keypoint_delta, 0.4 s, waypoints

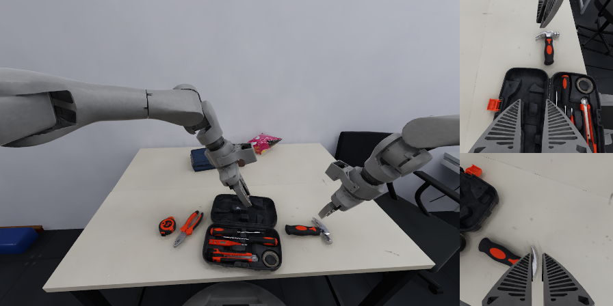R 347 546 452, -13 95 27, 90 0 44, 19. L 63 487 473, 42 91 1, 1 0 -100, 44. Base. Camera 615, 0 53 85, 100 0 0

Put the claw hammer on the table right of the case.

R499450500478499491523499513 L500500500500500496500500505 B500500500
